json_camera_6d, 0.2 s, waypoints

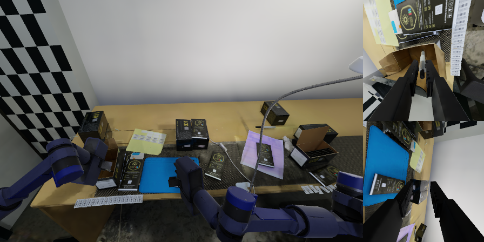R -15 173 574, -40 -20 90, -13 -95 -27, 24. L -324 191 649, -6 44 89, -11 89 -45, 10. Base. Camera 744, 1 -77 -64
{"right": {"position": [-0.015, 0.173, 0.574], "rotation": [-0.908, 0.222, -0.354, -0.128, -0.954, -0.270], "gripper": 0.024}, "left": {"position": [-0.324, 0.191, 0.649], "rotation": [0.992, 0.129, 0.003, -0.114, 0.887, -0.447], "gripper": 0.010}, "base": [0.000, 0.000, 0.000]}

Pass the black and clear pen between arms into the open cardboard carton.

{"right": {"position": [-0.015, 0.173, 0.575], "rotation": [-0.910, 0.221, -0.351, -0.124, -0.953, -0.277], "gripper": 0.024}, "left": {"position": [-0.325, 0.200, 0.669], "rotation": [0.990, 0.142, -0.021, -0.136, 0.883, -0.450], "gripper": 0.000}, "base": [0.000, -0.001, 0.001]}
